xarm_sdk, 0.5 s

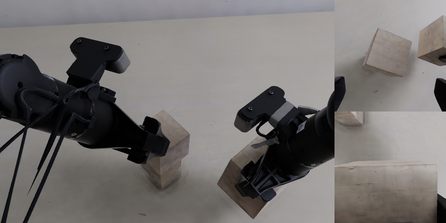R 281 -145 107, 17 32 -93, 65 -75 -14, 80. L 298 48 200, 27 -50 -82, -57 -77 29, 99. Camera -18 12 686, 59 -3 -81, -5 -100 0
right.set_servo_cartesian([280.7, -144.7, 107.5, -171.7, -19.8, 38.3])
right.set_gripper_position(680)
left.set_servo_cartesian([298.4, 47.8, 200.4, 160.5, -29.4, -26.4])
left.set_gripper_position(844)

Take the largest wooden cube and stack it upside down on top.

right.set_servo_cartesian([261.4, -117.2, 181.1, -156.8, -28.4, 24.8])
right.set_gripper_position(328)
left.set_servo_cartesian([280.7, 61.9, 214.8, 148.5, -20.6, -10.6])
left.set_gripper_position(849)
